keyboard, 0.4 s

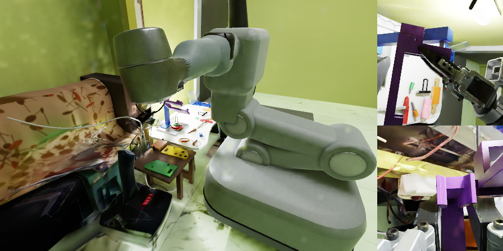R -136 324 1001, -74 61 -27, 37 71 60, 22. L -156 238 925, -9 47 88, 15 -87 48, 101. Camera 567, 0 46 89, 100 1 0

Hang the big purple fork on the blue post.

R> a10 w6 x22
